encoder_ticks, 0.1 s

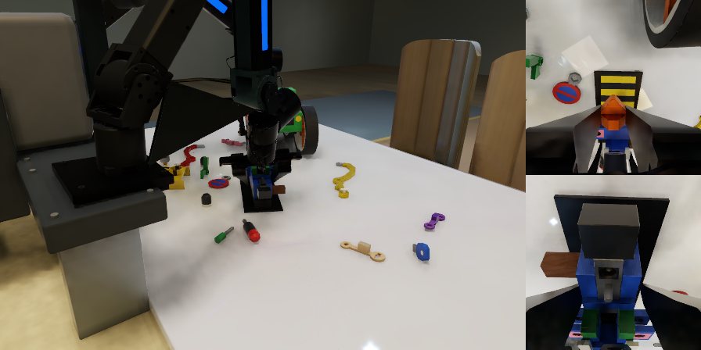R joints 15 129 44 18 -19 -43, 329 -105 48, 26 42 -87, -87 50 -2, 51. L joints -20 141 108 -55 15 99, 415 49 119, -12 -23 -97, 87 -49 1, 25. Camera -146 -737 383, 56 74 -37, 79 -61 0
2217,3512,2552,2255,1835,1558,51,1823,3657,3277,1417,2220,3177,25

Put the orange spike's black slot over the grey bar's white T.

2218,3510,2554,2249,1826,1559,52,1823,3657,3277,1417,2220,3177,12
